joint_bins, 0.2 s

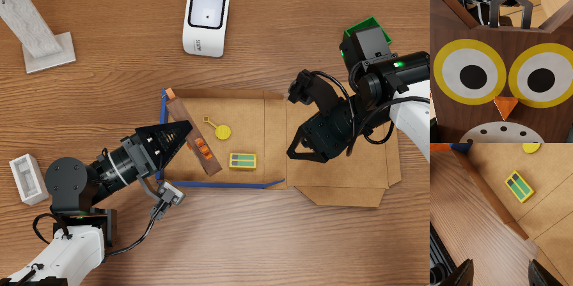R joints 15 97 76 -66 -36 -25, 280 -77 161, -11 58 -81, 62 -60 -51, 41. L joints 1 78 15 70 61 101, 288 109 229, 49 -87 6, 27 8 -96, 77. Camera 35 39 905, 32 3 -95, -1 -100 -4

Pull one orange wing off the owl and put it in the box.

118 124 141 101 112 171 112 104 149 144 134 130 125 151
